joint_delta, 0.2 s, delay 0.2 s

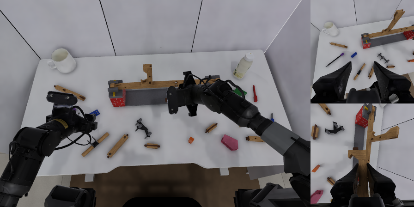R joints 41 92 -72 -6 39 -62, 338 -51 220, 48 32 -82, 82 15 55, 20. L joints -11 49 -45 2 50 -2, 237 267 252, 61 -9 -79, -15 -99 0, 59. Camera -5 23 834, 44 2 -90, 1 -100 -2

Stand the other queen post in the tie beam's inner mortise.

R502528486386490399480 L500500500500500500501
